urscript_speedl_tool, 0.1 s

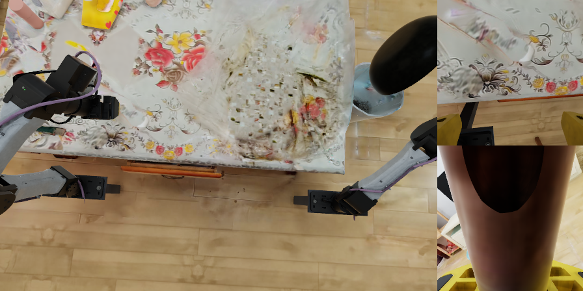R 829 765 555, 6 14 99, 81 57 -13, 23. L -308 799 242, 13 97 19, 99 -12 -7, 79. Camera 1036, 4 98 17, 100 -4 0

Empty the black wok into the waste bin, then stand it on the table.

speedl(in_tool([-0.011, -0.150, 0.027, 0.22, -0.10, -0.35]), a=5) # right
rq_move(255) # right
speedl(in_tool([0.000, 0.000, 0.000, 0.00, 0.00, 0.00]), a=5) # left
rq_move(40) # left
